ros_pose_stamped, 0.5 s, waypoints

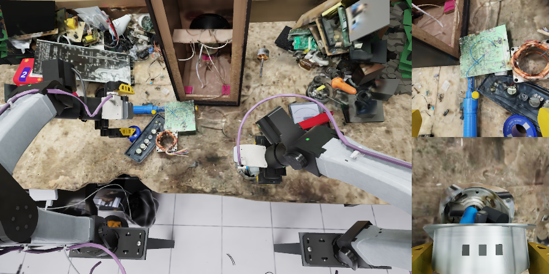R 217 -102 70, 17 32 -93, 98 4 19, 71. L 335 253 152, 32 -65 -69, -91 -1 -41, 92. Camera 0 -6 726, 41 7 -91, 3 -100 -7
right_pose: {position: {x: 0.2173, y: -0.1017, z: 0.0698}, orientation: {x: -0.671, y: -0.719, z: -0.175, w: 0.048}}
right_gripper: {position: 0.0713}
left_pose: {position: {x: 0.3355, y: 0.2526, z: 0.1517}, orientation: {x: 0.602, y: -0.696, z: 0.380, w: 0.097}}
left_gripper: {position: 0.0923}

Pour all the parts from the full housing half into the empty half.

right_pose: {position: {x: 0.2193, y: -0.1015, z: 0.0807}, orientation: {x: -0.709, y: -0.704, z: -0.035, w: -0.019}}
right_gripper: {position: 0.0601}
left_pose: {position: {x: 0.3357, y: 0.2526, z: 0.1520}, orientation: {x: 0.602, y: -0.696, z: 0.380, w: 0.097}}
left_gripper: {position: 0.0926}
